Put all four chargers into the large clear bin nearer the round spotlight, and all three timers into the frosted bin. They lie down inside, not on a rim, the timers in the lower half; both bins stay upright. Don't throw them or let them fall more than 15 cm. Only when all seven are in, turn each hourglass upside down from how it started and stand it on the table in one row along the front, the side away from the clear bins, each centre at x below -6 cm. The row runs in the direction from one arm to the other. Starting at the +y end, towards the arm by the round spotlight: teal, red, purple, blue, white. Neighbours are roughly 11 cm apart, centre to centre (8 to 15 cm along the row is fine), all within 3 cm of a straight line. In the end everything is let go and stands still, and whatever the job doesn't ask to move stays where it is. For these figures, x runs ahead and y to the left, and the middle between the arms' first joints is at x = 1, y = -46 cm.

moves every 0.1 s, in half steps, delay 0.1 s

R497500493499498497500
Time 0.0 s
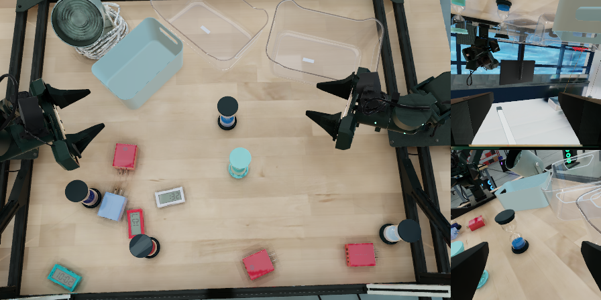C574 R546690332408524533539532586080 L438681325590505543456511589080

R491500477500490493500
R483500450498480484500
R478504425497470476500
R479508402498464467500
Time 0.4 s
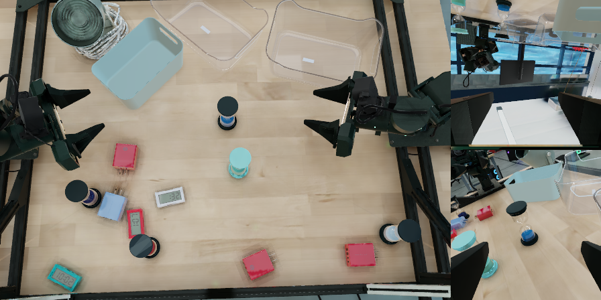C574 R544690325408531524533530590080 L438681325590505543456511589080

R484516383498458460500
R494522369495456453500
R509530361495456446500
R527538356496458442500
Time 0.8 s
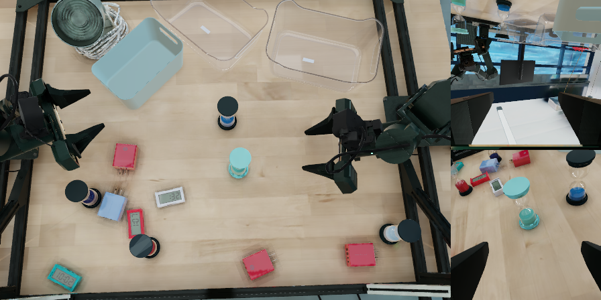C574 R541695302419558497514524596080 L438681325590505543456511589080

R542544362498462438500
R559546369502464436500
R572546382505470436500
R579544397507476440500
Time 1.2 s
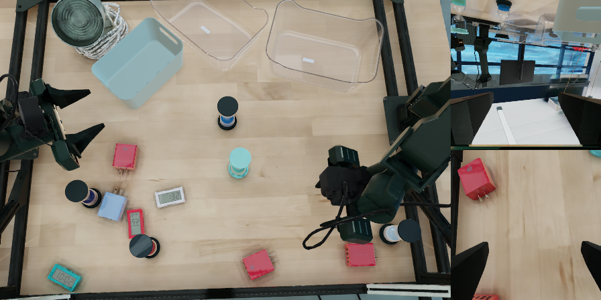C574 R551703275454587480500522598080 L438681325590505543456511589080

R581538412510482446500
R576532430511486452500
R566526445511490459500
R549518463508494470500
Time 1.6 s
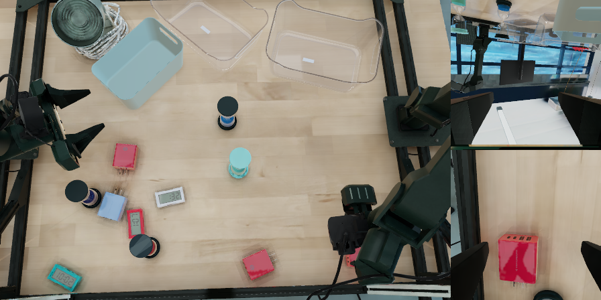C574 R567711259491598483495517598080 L438681325590505543456511589080

R531510480507498483500
R513504492502500494500
hold
hold
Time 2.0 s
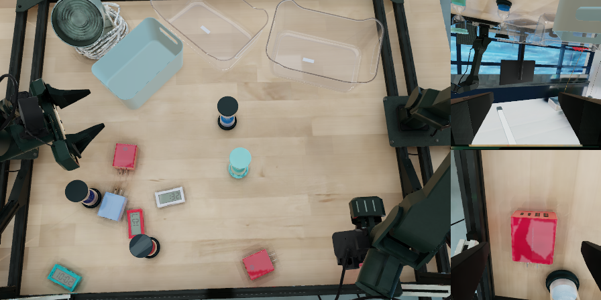C574 R572712255502599486496514599080 L438681325590505543456511589080

hold
hold
R498512499500500500489
R499526497500500500489
R499532497500502500493
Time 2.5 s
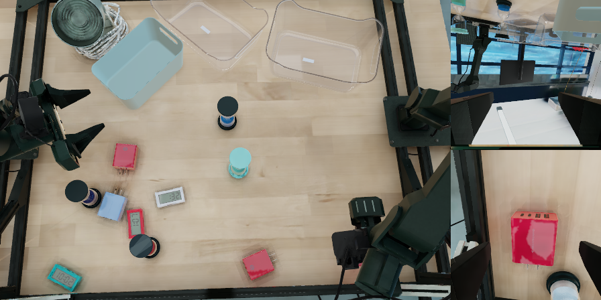C574 R572714255502599486496514599073 L438681325590505543456511589080

R499530497
R499528497501502503500
R499524497
R499522497
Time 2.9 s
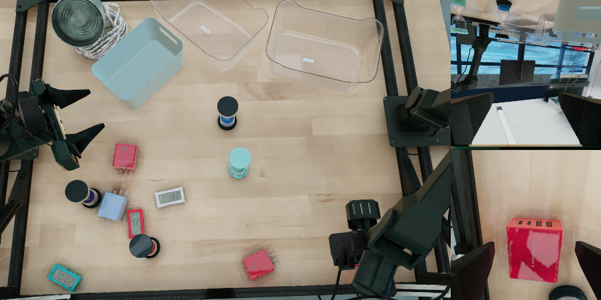C574 R572719254501599486497514599070 L438681325590505543456511589080

R499518497
R498514499
R498512499
R500506500500502500460
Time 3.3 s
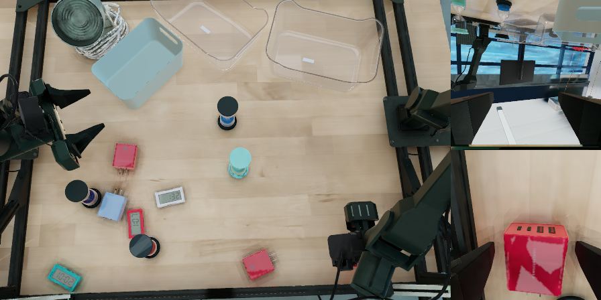C574 R572722254500599486497514599070 L438682325590505543456511589080

R502502501500502500460
R499502502500502500460
R499502502500500500460
R500500500500500500460
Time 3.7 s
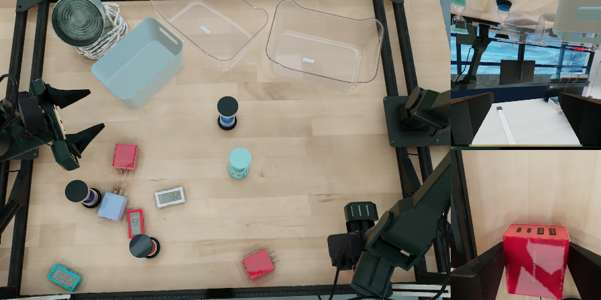C574 R572723254500599486498514599050 L438682325590505543456511589080

R498500499500500500460
R497490505
R492480512
R491472513
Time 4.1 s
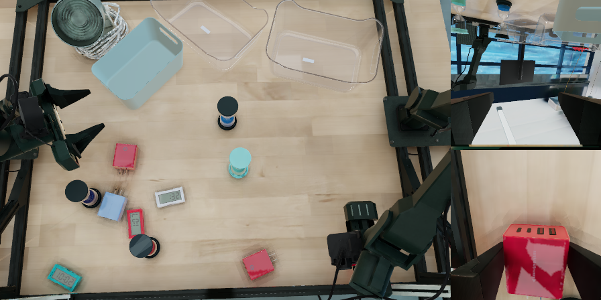C574 R572723254500599486498514599050 L438682325590505543456511589080

R491472513
R494472513
R497484508
R499494502
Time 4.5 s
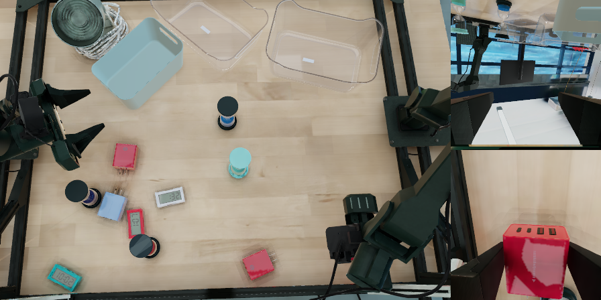C574 R570717257500599486498514599050 L438682325590505543456511589080

hold
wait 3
R489488505500504500490
R461462522499516502490
R426426549496532502490
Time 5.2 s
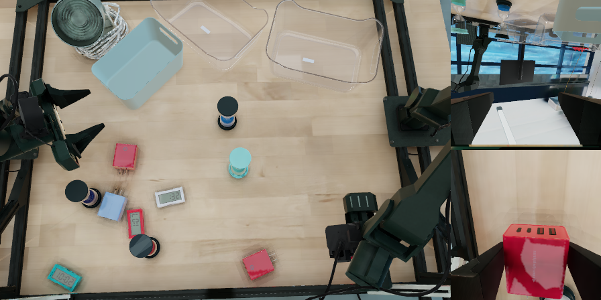C574 R569715258500599486500514599050 L438682325590505543456511589080

R404398582495546504490
R402378610495554504490
R417370630495558504490
R442374640497556505490
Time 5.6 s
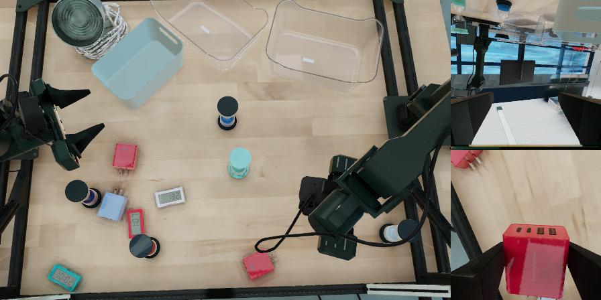C574 R551695275493598484531518593050 L438682325590505543456511589080

R468390633497550505490
R489414606497540505490
R499448567498524503490
R502480526500510500490
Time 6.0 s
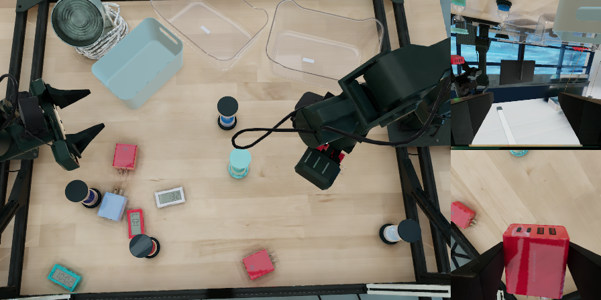C574 R545675298484598485558521579050 L438682325590505543456511589080

R501496506
hold
hold
hold
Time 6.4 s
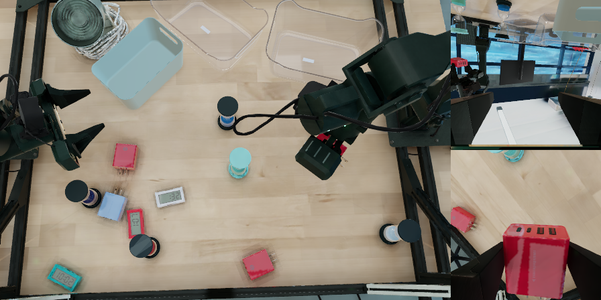C574 R545673300484598486560521577050 L438682325590505543456511589080

R485500504499506502490
R449504519498522503490
R401508547497546505490
R359516584494570508490
R334528625495586511490
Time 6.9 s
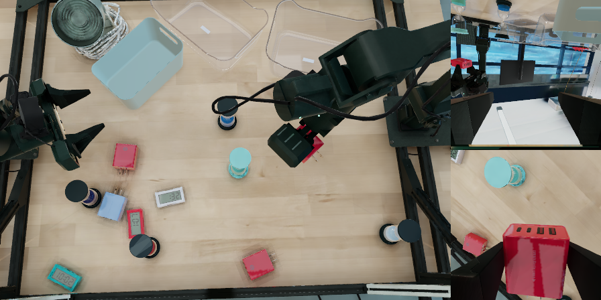C574 R532674306479597488574524562050 L438682325590505543456511589080

R326540670494596513490
R336552712493602514490
R362562745492602516490
R398566759494598520490
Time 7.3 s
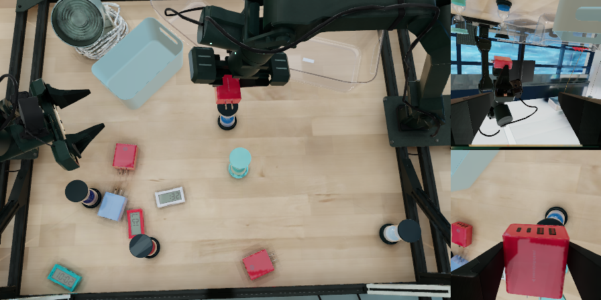C574 R499684342467594503594533502050 L438682325590505543456511589080

R439570756495590518490
R473566727496578517490
R494554677497560512490
R501532609499536509490
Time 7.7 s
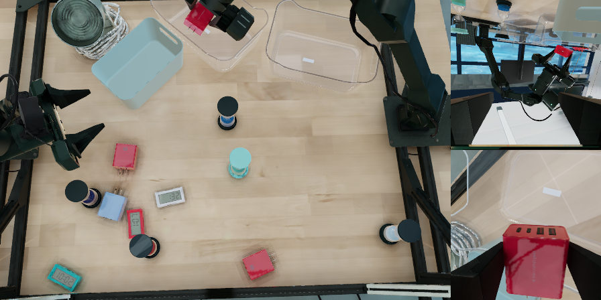C574 R488698389464591522575542449050 L438682325590505543456511589080

R502514540501514503490
R500502507
hold
hold
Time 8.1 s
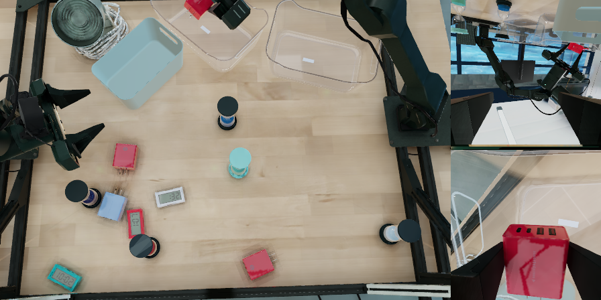C574 R488701398465590526568544441050 L438682325590505543456511589080

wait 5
R497510501
R496524502
R493532503
R492530504
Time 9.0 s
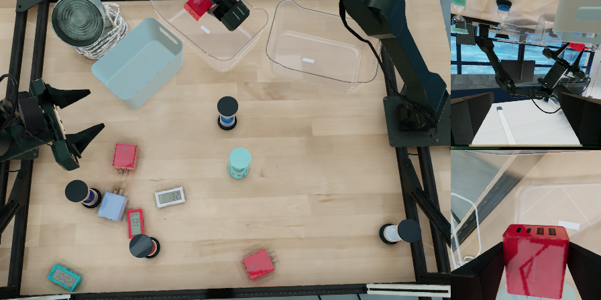C574 R487704398465590526568544441050 L438682325590505543456511589080

R493530503
R493530503
R493530503
R498520503
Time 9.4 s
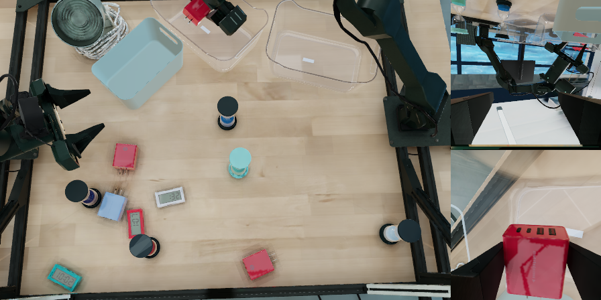C574 R486709399465590526568544441050 L438682325590505543456511589080

R497518505
R495524504
R495526504
R497518501
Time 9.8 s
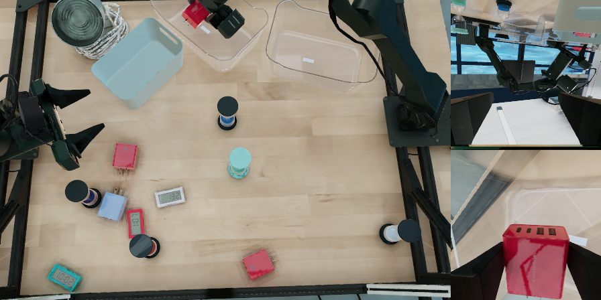C574 R485714400465590526568544441050 L438682325590505543456511589080

R497508501
R498506499498500499514
R498500499499500502513
R500500500500500500511
